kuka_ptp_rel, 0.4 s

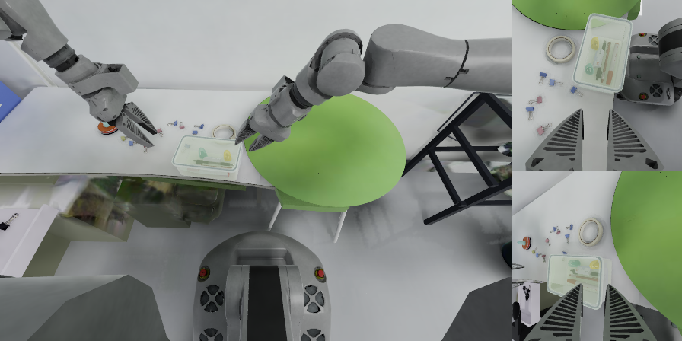R joints 28 -54 -94 -126 158 -6 -50, 440 58 138, 19 50 -84, -7 -85 -52, 39. L joints -77 74 147 -96 -32 11 -65, 466 346 138, 0 -31 -95, -100 -6 2, 44. Base. Head 0 57. Camera 44 25 608, 54 0 -84, 0 -100 0

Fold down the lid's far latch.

R: PTP_REL {A1 0.25, A2 -3.25, A3 0.04, A4 -1.52, A5 0.04, A6 -1.74, A7 0.61}
R: GRIP(45.0)
L: PTP_REL {A1 -2.84, A2 -1.47, A3 2.73, A4 0.34, A5 -1.34, A6 -0.80, A7 1.06}
L: GRIP(44.6)
